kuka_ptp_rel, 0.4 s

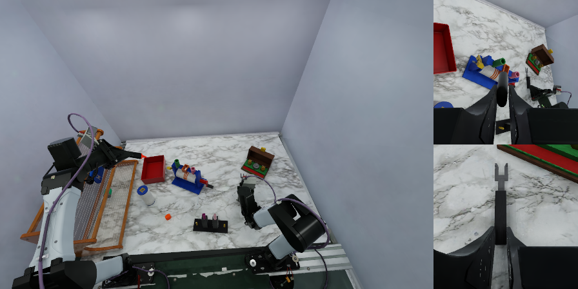R joints 26 86 14 47 32 14, 324 -230 29, 91 -12 -39, -14 -99 -1, 15. L joints 13 74 84 -37 40 -27, 358 268 347, 82 -46 -35, -12 -73 67, 12. Camera -111 -68 879, 67 -4 -74, -8 -100 -2

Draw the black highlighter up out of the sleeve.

R: GRIP(34.3)
L: PTP_REL {A1 0.01, A2 -0.07, A3 -0.17, A4 0.05, A5 -0.13, A6 -0.04}
L: GRIP(0.0)
